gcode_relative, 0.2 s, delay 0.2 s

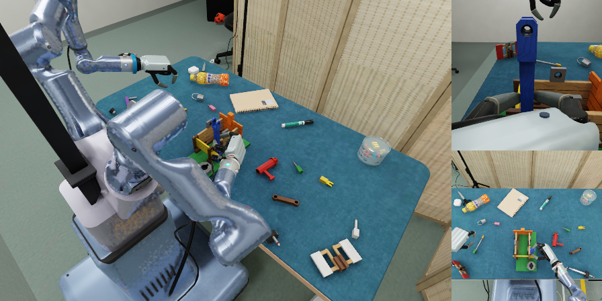R 331 -44 124, -4 98 -18, 100 4 1, 15, tips -6 77 132, -4 117 138, -12 86 85, -30 85 81, -49 91 78. L 381 278 184, 16 -33 -93, 91 -31 27, 19, tips -8 73 133, -6 118 140, 5 86 86, 23 87 81, 41 93 79. Camera -130 -521 780, 49 47 -73, 68 -73 0

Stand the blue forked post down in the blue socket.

T1 G91 G1 X1.6 Y4.1 Z-0.7 A0.0 B0.0 C0.0 S0.0
T2 G91 G1 X0.0 Y0.0 Z0.0 A0.0 B0.0 C0.0 S22.7
